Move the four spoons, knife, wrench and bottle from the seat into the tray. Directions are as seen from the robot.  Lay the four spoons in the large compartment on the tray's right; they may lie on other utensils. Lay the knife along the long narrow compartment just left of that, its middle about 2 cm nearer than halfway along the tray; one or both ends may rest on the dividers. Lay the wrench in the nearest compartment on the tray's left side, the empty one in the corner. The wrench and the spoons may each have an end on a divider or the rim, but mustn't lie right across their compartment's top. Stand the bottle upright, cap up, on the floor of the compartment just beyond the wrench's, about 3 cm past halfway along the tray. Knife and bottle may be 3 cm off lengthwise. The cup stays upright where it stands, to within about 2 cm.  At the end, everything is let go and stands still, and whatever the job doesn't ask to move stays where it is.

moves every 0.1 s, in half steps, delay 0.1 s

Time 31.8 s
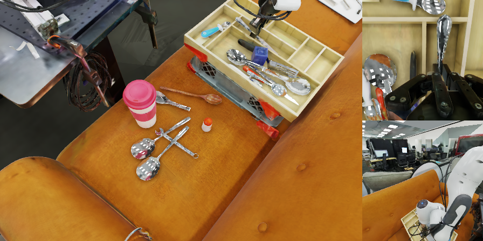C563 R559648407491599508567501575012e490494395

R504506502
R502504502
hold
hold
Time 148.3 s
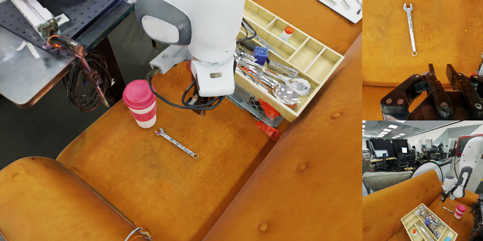C563 R510640324502600497564501576026e471476352

R474582465509488509500
R474592467509488511500
R481580472507490509500
R483584474507490509500
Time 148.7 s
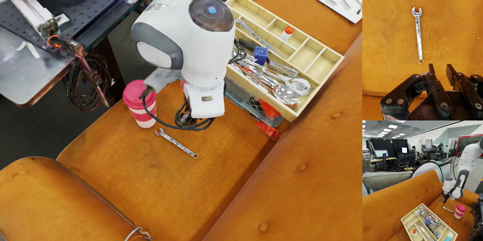C563 R505650321498600500563501578026e470485346

R483590476509490509500
R480594478509488511500
R484584478507490509500
R486578478507490507500
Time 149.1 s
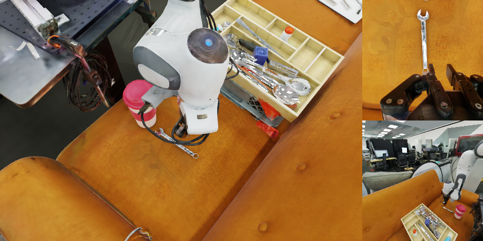C563 R501661319494600504561501579026e469494342

R488570479505490507500
R490562481505492507500
R492554481506492505500
R494546483506492505500
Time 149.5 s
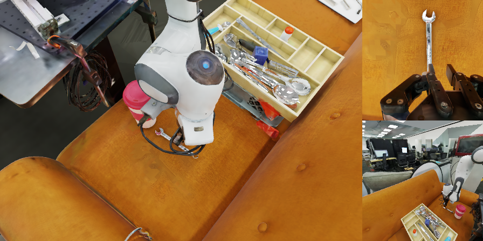C563 R499669318491599505560501580026e469502340

R496538483504492504500
R496534485504492504500
R496530485504492504500
R493530487504492504500
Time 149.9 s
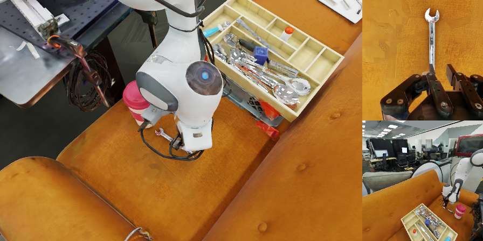C563 R498673318490599506559501580026e468506340

R493530487504494504500
R493526487504494504500
R495520487504494502500
R497514490504494502500
